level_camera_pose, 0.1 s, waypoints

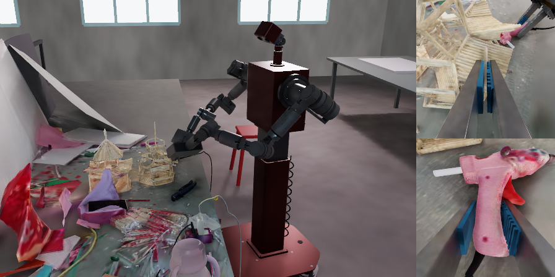R -182 871 2056, -46 76 -45, -71 -1 70, 27. L -164 770 1831, -46 62 64, 85 10 51, 3. Camera 888, 0 34 94, 100 0 0
R454718764454576455429499570027 L459692708454562564585510551003

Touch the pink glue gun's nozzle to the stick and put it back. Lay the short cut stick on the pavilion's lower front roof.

R454718764454576455429499571000 L459692709454562564586512550000
